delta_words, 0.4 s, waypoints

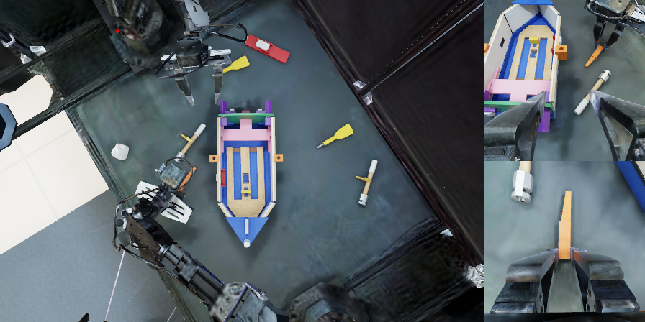R -177 849 0, 22 91 34, 87 -3 -50, 13. L -91 694 211, 8 54 -84, -100 1 -9, 46. Camera 863, 0 100 9, 100 0 0

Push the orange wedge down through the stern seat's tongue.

R left 2 up 42 away 22 cw 4 tipleft 5 close 13 L right 33 down 33 away 35 tipnear 7 tipleft 2 close 1
